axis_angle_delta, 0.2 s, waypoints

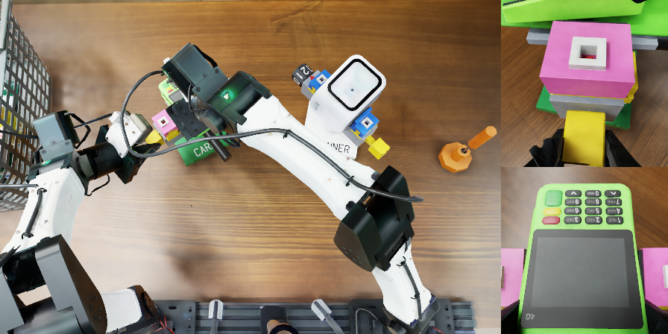R 388 140 170, 41 31 -86, 61 -80 0, 73. L 340 244 109, 54 -59 -60, -75 -66 -3, 25. Camera 30 32 906, 30 1 -95, 0 -100 -1

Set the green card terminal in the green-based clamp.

right position: -0.7 -0.1 -0.6; rotation: -0.82 0.22 0.53 0.1; gripper: 5.7
left position: 0.0 -0.6 -1.1; rotation: 0.60 0.80 -0.09 2.4; gripper: 2.1
